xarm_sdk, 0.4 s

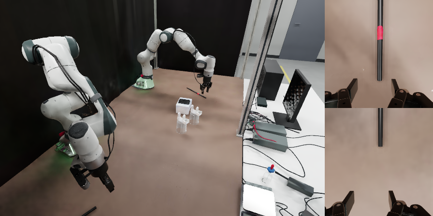R 411 -761 119, 10 13 -99, -89 45 -3, 62. L 638 493 65, -2 -3 -100, 57 82 -4, 62. Camera 838 -1166 854, -31 80 -52, 93 37 0
right.set_servo_cartesian([410.7, -761.4, 118.6, -178.3, 9.0, -116.6])
right.set_gripper_position(593)
left.set_servo_cartesian([638.3, 492.8, 64.9, -178.0, -0.1, 145.1])
left.set_gripper_position(595)

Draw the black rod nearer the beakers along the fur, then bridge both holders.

right.set_servo_cartesian([362.2, -831.1, 85.1, -180.3, 0.2, -116.6])
right.set_gripper_position(599)
left.set_servo_cartesian([644.8, 498.3, 66.4, -179.9, -0.6, 145.2])
